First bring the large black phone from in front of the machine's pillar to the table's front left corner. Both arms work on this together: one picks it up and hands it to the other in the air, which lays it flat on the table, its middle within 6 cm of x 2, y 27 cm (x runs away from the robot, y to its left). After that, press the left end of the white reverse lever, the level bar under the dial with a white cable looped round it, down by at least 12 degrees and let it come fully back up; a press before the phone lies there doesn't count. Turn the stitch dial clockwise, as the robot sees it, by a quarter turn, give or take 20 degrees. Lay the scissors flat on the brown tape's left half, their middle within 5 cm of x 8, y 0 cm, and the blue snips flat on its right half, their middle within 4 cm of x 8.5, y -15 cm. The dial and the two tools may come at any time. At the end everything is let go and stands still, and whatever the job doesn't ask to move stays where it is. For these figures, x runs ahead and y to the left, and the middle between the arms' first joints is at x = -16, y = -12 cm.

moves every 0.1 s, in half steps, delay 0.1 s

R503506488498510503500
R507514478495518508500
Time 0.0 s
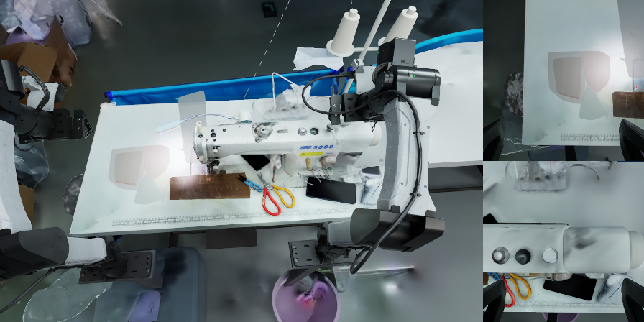C560 R566639366497587549600499507098 L389640355498588547600499507098

R512526455488536516500
R518528435486552522500
R522530417483568527500
R522536403479576529500
R518548405475578531500
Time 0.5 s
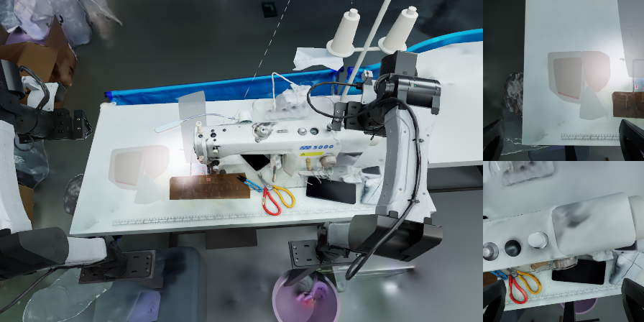C560 R570645357499591542597511479098 L389640355498588547600499507098

R517558411474578533500
R515570422473580535500
R512578429473580535500
R508588443475580536500
R506592457476582537500
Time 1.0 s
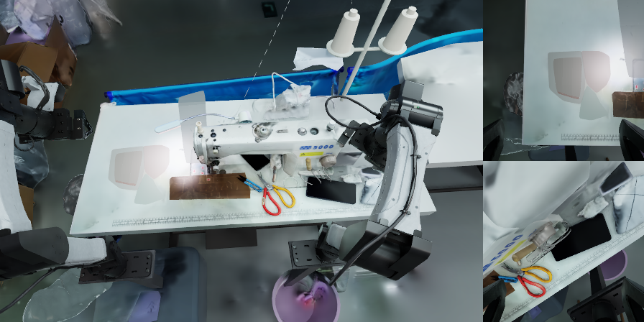C560 R575659345499596526576518437098 L389640355498588547600499507098

R506600475480582535500
R508604491484584532500
R509612504484584532500
R512618510484584532500
R514610516486578529500
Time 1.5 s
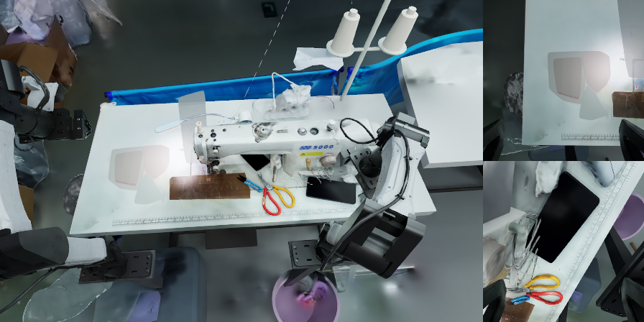C560 R577682338488599511532514406098 L389640355498588547600499507098

R512600518488574526500
R510574518491560521500
R505560515494550517500
R502540511496538514500
R498532506497532512500
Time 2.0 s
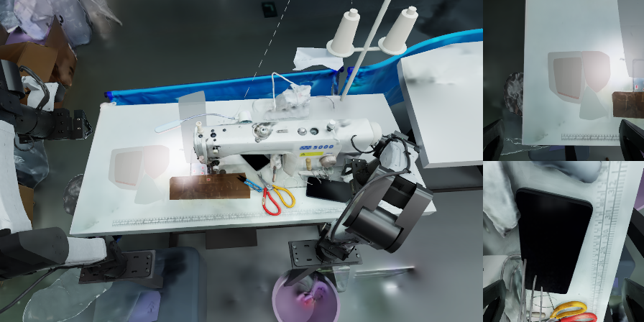C560 R580700340479598508494507400098 L389640355498588547600499507098

R494518501498522511500
R491510499496514509500
R489504495496510509500
R488502492496508509500
R488502492496508509500
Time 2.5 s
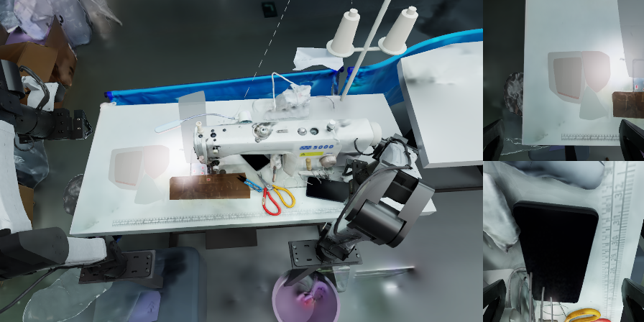C560 R581703342479597510485507401098 L389640355498588547600499507098

R488502492495506508500
R489502491495504508500
R489502491496504507500
R491500492497502505500
R492500490
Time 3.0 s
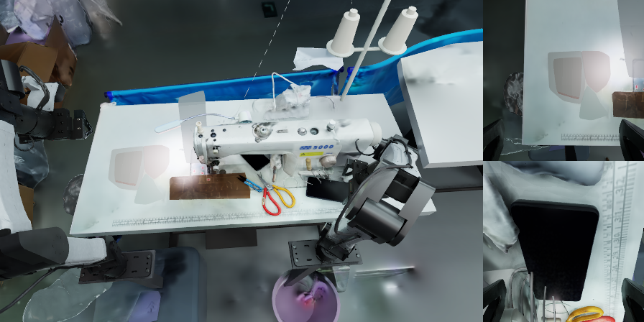C560 R580703342477597511482507402098 L389640355498588547600499507098

R492498490
R494500491
R495498492
R498498496
hold
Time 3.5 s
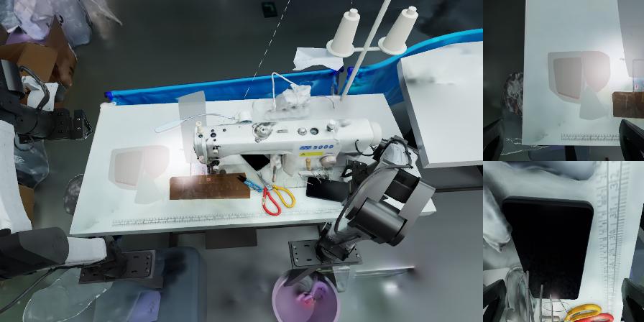C560 R579704341475596509482505402098 L389640355498588547600499507098

hold
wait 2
R499516509
R497528515501502498500
R498534518
R501536524503502495500
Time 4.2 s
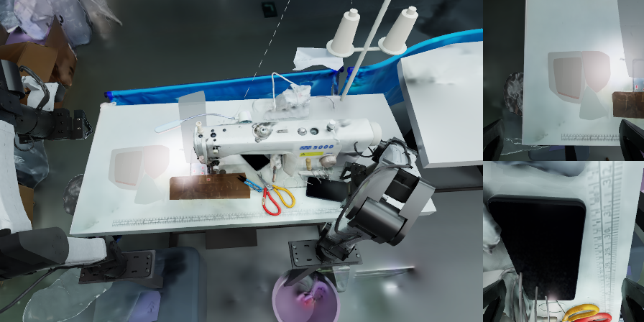C560 R578706339473596507480502402098 L389640355498588547600499507098

R504534527506502494500
R507532526507502493500
R508526524506502494500
R508524524508500495500
R506524523506500494500
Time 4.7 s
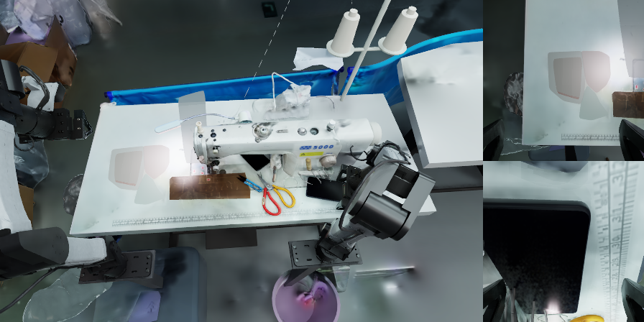C560 R577710340474596507479502402098 L389640355498588547600499507098

R505524522506500494500
R505524522506498494500
R508518522506498494500
R507514519506498494500
R508512517505500496500
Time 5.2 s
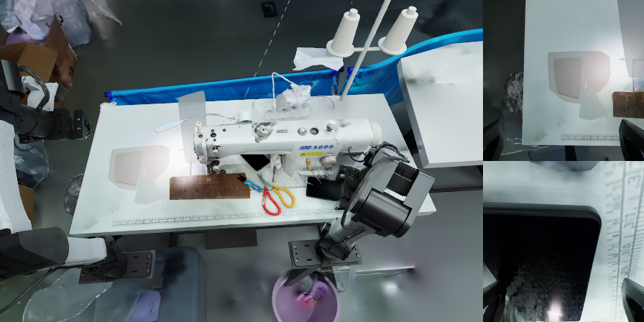C560 R577712341474596508479503402098 L389640355498588547600499507098

R506512516505500496500
R507512514505500496500
R507512514505498496500
R505512510
R505508508
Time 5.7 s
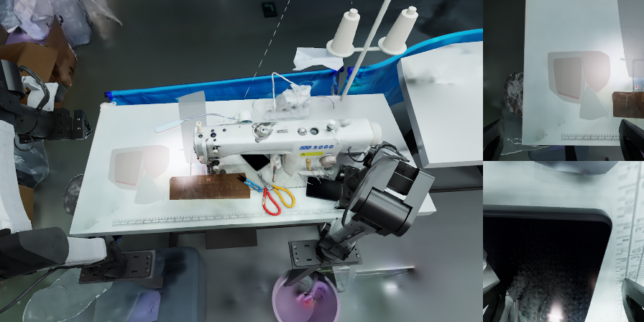C560 R577714342475596510479504402098 L389640355498588547600499507098

R505502508
R506500506
R506500506
R506500506502500497460 L520510491503508499500
R506500506502500497460 L541520484504518500500
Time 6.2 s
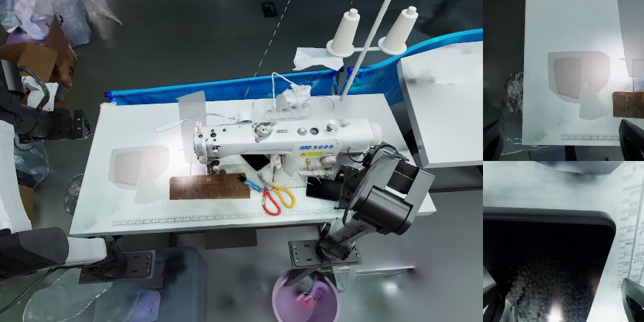C560 R577714343475596510479505402079 L389640355498589546600498507098

R503498502499500497479 L580534468510534499500
R502498501498500499484 L608534458517546499500
R502498501498500499483 L627538451523556498500
R502496501500500500483 L637540453524560496500
R502486482500492500490 L645544460523562494500
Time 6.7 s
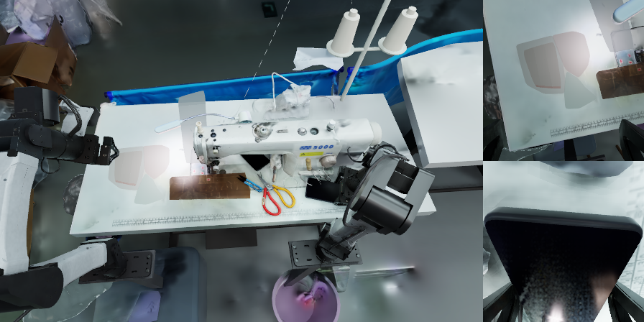C560 R577714343475596510480505402075 L410652344512588546597500476098

R499474464500482500490 L649544465522558492500
R484444451500468500490 L648544469518552490500
R467414441498458499490 L648542474518546490500
R431404444496454502490 L648540481516542489500
R410404452493454503490 L650538485515538488500
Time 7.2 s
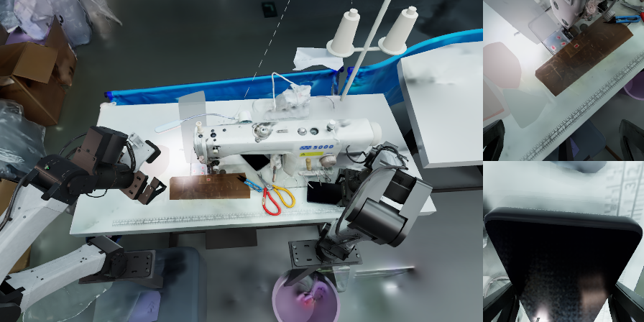C560 R576708339477597510492508401075 L439665333534585539576500435098

R377414459492456505490 L655536488513536487500
R358424461492462505490 L662536488511536486500
R350434463491474503490 L664532489510534485500
R356442469491484503490 L663526491510530485500
R372446477492496505490 L655508495511524483500
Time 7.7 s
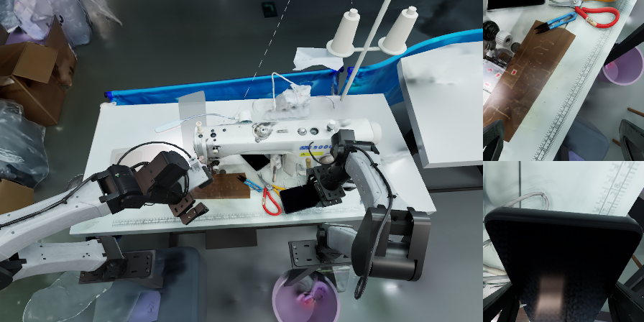C560 R546696334476597499533507406075 L472679324546585525548500412098

R384450485495502504490 L650498496509520482500
R407454493496506502490 L634478503510514480500
R425462499498508503490 L617468506510510478500
R445468508501510503490 L588466507507506481500
R457470511502508504490 L571470508505504484500
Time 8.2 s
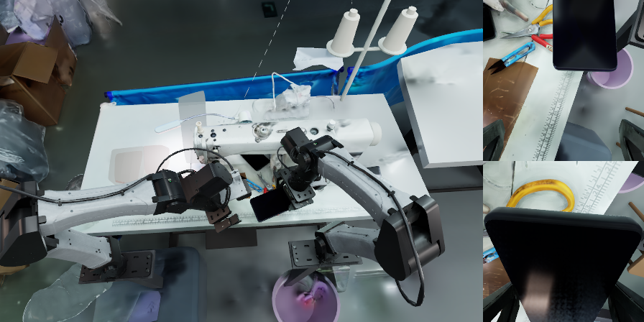C560 R528692330477597493540503408075 L492684321550584520536500407098

R471470515505506503490 L550472508506502487500
R482472517507506504490 L535472508505500489500
R489474517507506504490 L526474507504498491500
R493476515507504504490 L523474508504498491500
R493476515507504504490 L523474508504498491500
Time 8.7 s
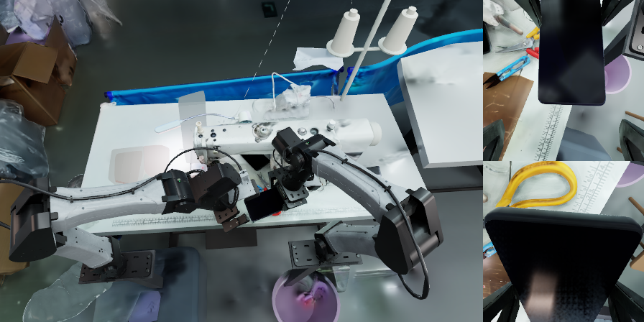C560 R524692329477597492538501407075 L496684321552583520535500406098

R493476515508502505490 L522476507504498491500
R494480513507502504490 L520478506503498492500
R498486506 L513486506502498494500
R501492503 L505494503
R503494499
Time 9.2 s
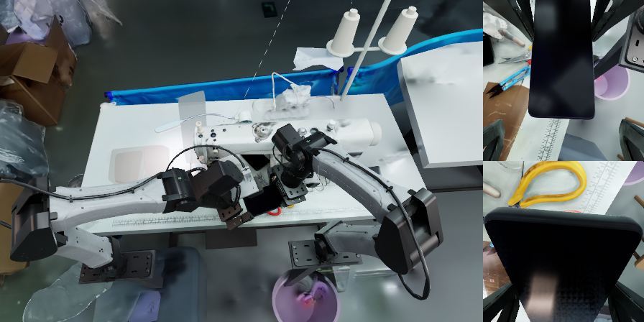C560 R523689331475597495537504407075 L499680322555580521535500406098

R503496499
R501496498
hold
hold
hold
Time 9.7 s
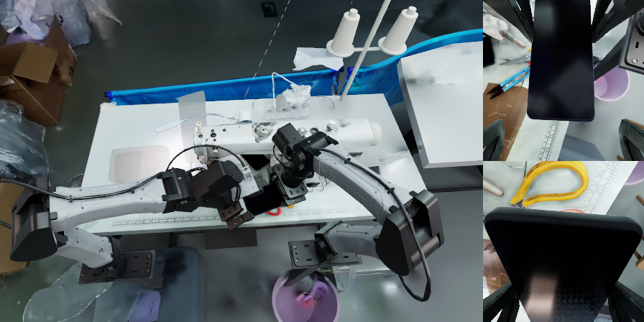C560 R523689332474597495537505407075 L500680322556580521536500407098

hold
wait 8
L509516504
L522530510
L532546513
L537554517499502502500
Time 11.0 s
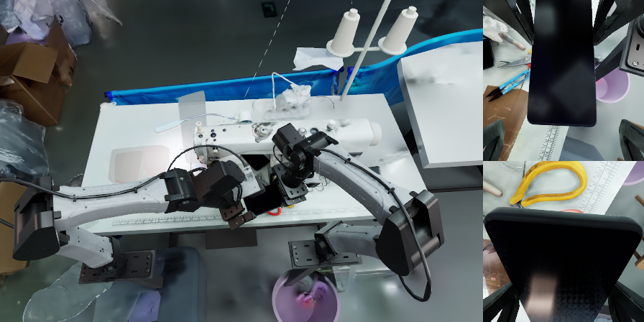C560 R523689331475597495537505407075 L502683323556580521536500407098

L534544514
L531532511
L521514509
L515506507
L509500504
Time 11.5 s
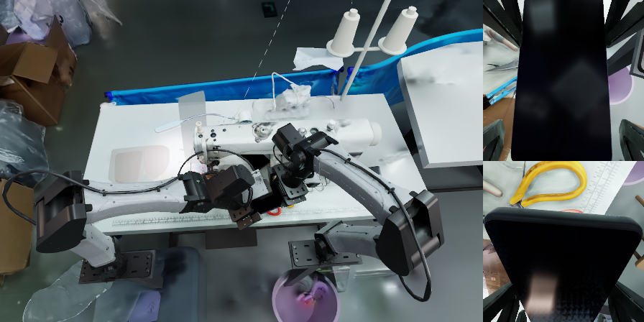C560 R523689331475597495537505407075 L506690325555581521536500407098

L505502503
L505504503
L503504502
L503504502
hold
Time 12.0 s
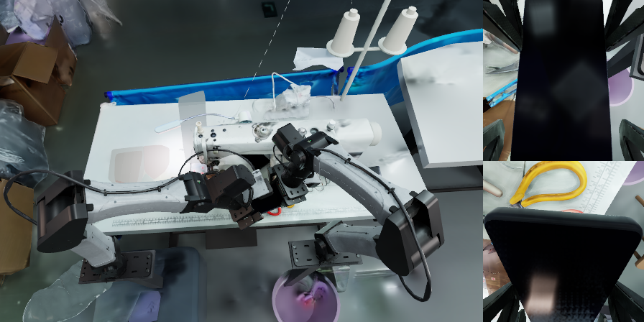C560 R523689331475597495537505407075 L507690325556580521536500407098

hold
L503496502
L503496502
L502496501
L502496501
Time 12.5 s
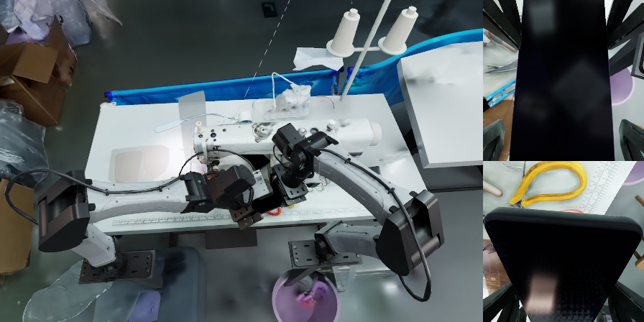C560 R523689331475597495537505407075 L506691325555581521535501406098

L503496499
L503496499
L503496499
hold
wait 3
L501500498500502500460
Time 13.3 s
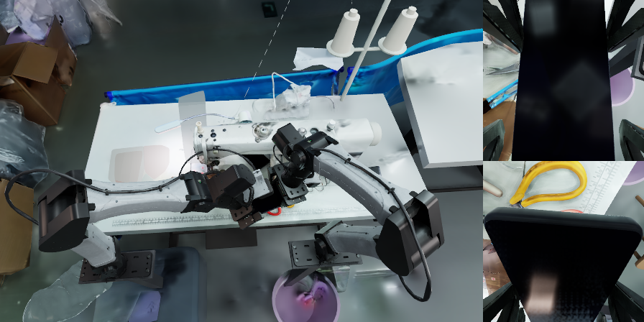C560 R523689331475597495537505407075 L507690325555580521535501406098

L500500500500502500460
L500500500500502500480
L499500502502500501484
L499500502502500501484
L499500502502500501484
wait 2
R501500498500498500519
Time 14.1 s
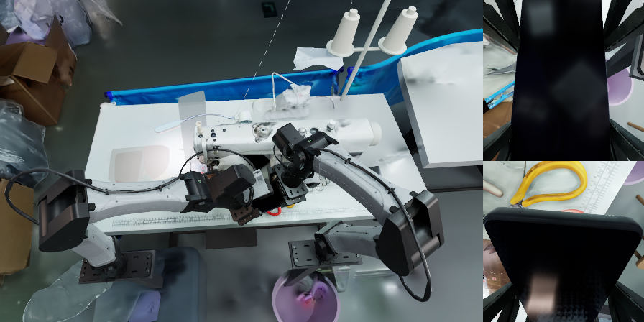C560 R523689331474597495536505407075 L507690325556580521535500406075

R501500498500500500519
R501502498500500500515
R502504497 L501494503
R502504497 L501492503
R502504497 L502492501
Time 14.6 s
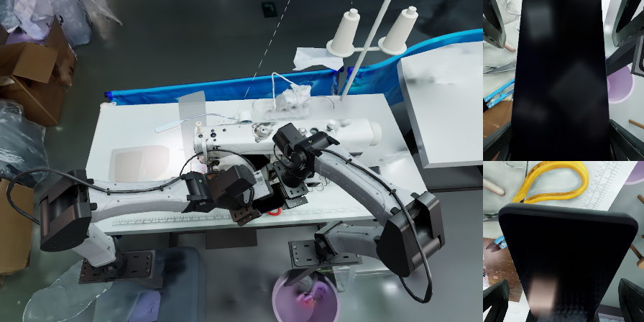C560 R523688332474596496536506407093 L507691325555581520534501406075

R510484499 L502492501
R519464500499498497500 L502492501
R529452507505488489500 L476492504499496497490
R538454508509478479500 L452492507499494497490
R552472507514464464500 L410494511499490497490
R565486511521454449500 L379494510499486497490
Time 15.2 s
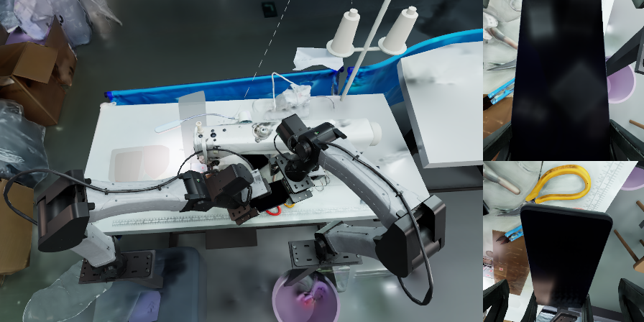C560 R526680334478598499544509410093 L501691327554582522537501407075

R572496513525446440494 L363492507501486498490
R574496519528440435494 L360494503501488498490
R577494528532440432494 L346502499498488499490
R579490532534438432500 L332512492496486502490
R580488535537438431495 L323518484493486503490
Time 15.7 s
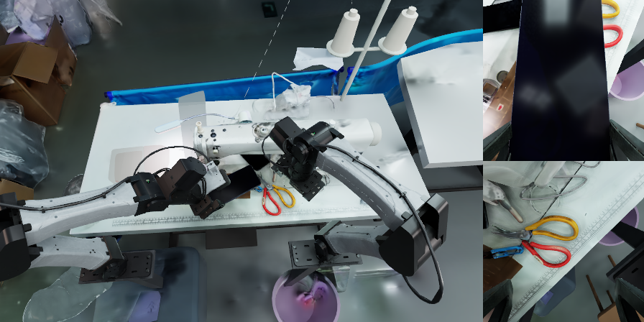C560 R535679335506599512571504430086 L475688332552579532550502413075

R581490533538438429500 L323522476493488503490
R581498533536438426495 L322528478492484505490
R577500540538438427500 L311542488491476513490
R570502550540438431495 L339548473487484513490
R561502556543438433500 L363538476490488508490
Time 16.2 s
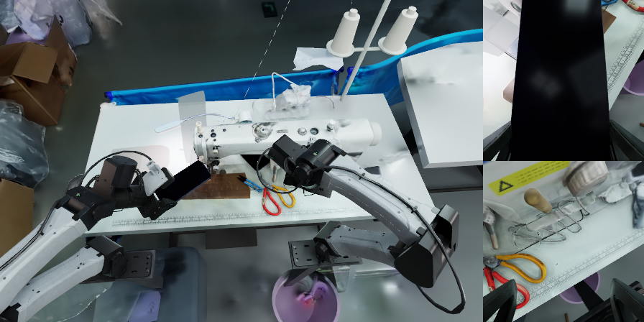C560 R550679338533585540592481466078 L434686334544578544568503427075

R552502560544440435494 L397538460490504501490
R544502561544440438500 L422540447489516495490
R535500563541446443495 L436538447490520489490
R530496560540452449500 L443536452493522486490
R524490558536460454500 L441536455497522482490
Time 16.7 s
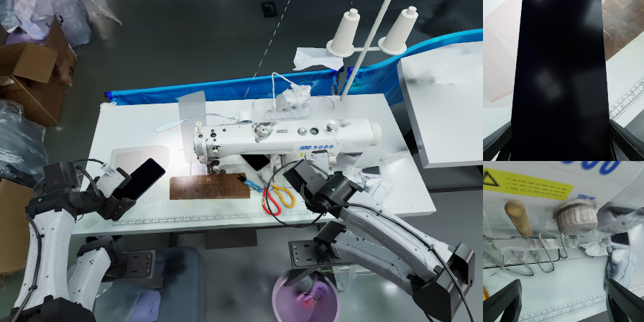C560 R559684343536566566590457493071 L407691332531583547579506439075

R518488554534462458500 L435530461505520482490
R512484548531468463500 L426528467512518484490
R508486543526470467500 L424532470517516485490
R497484538521476478500 L437538476517516485490
R493484533519480486500 L443540485519512489490
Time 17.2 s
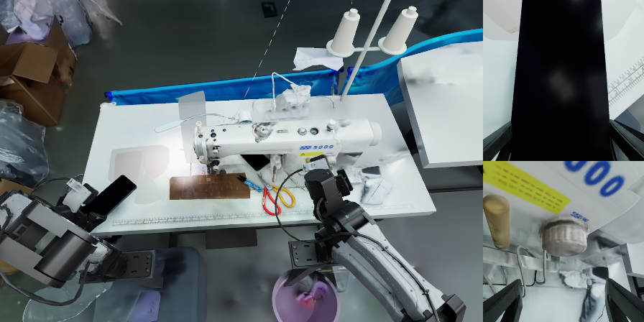C560 R565686348534548581578438503070 L382703324532585542581498442075

R488484530517482492495 L470538495518512490490
R493486526518486495495 L491536499514508490490
R490488522516490498500 L515534503511508486490
R490488520514492500500 L525534502510504485490
R490488520515496503500 L535522501507502481490
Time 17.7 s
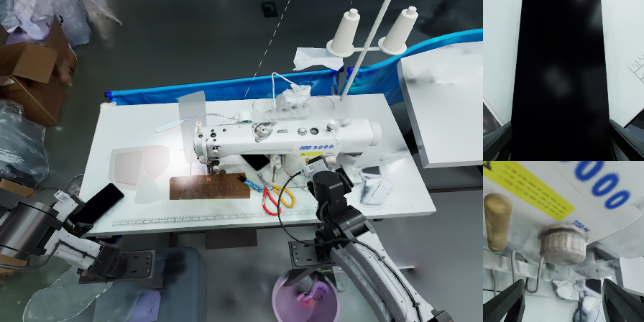C560 R565685350531543585573432508066 L370712322531584545578504438075

R491488518514498504500 L545510500507500478490
R494488517513500506500 L548504500504500479490
R493486515513500506500 L549504498504500479490
R494486513513500506500 L550504496502500478490
R496488509509500504500 L550504496502500478490
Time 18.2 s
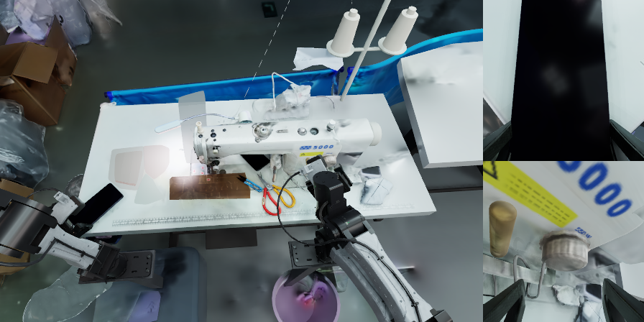C560 R564685351529541586573432508066 L369713323531583547578506438075

R497488508507500504500 L547504497501500479490
R500490504 L540500497500500481490
R499494502 L533498497500500486490
L531498496500500486490
L528498497500500486490
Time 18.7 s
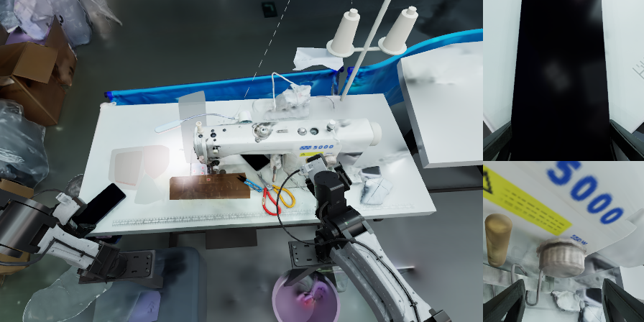C560 R564684352529539588574433505066 L372714323534581548578503438075

L521498497499500490490
L516498498500500493490
L508496498
L504496500
L503496499
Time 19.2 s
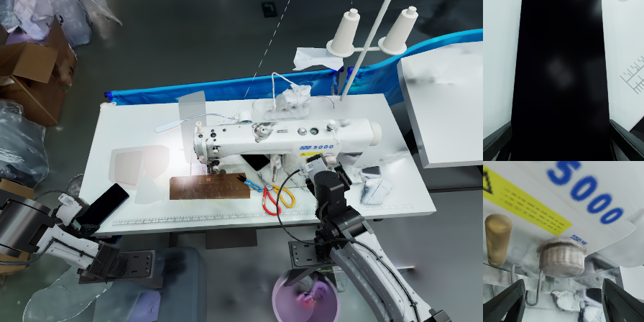C560 R564684352529539588574433505066 L375714322538579547578500438075

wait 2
L496498502
L496498502
L496498502
L496498502
L494498501
L496498502
L496498502
R507506512 L496498502500500500520
